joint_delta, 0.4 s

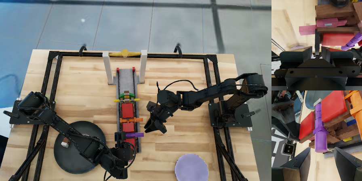R joints -1 91 37 20 -33 32, -93 -69 113, -55 69 -47, 69 5 -72, 31. L joints -27 115 81 -19 -31 -24, -203 -1 108, 13 -70 -70, 99 7 12, 19. Camera -307 -1 1037, 40 -1 -92, 1 -100 2

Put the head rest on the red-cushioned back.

R500500500500500500501 L483466490466490481501
